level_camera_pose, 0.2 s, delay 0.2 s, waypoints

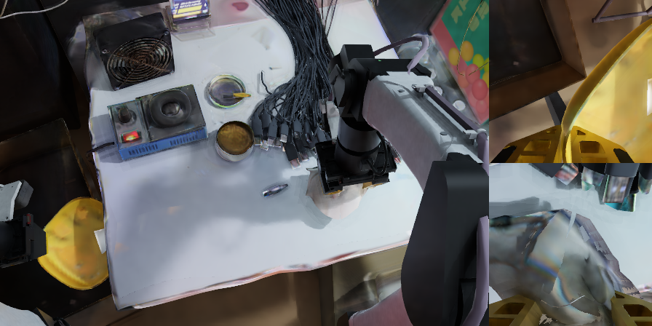R 209 647 267, 17 98 -9, 98 -15 15, 38. L -292 759 183, 35 93 10, 92 -36 16, 3. Camera 711, 6 91 42, 100 -7 0
R552662317517598491598485515038 L427690296535593510592464516003

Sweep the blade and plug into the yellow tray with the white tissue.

R550666317520597490598480508035 L427690296535593511592463516000
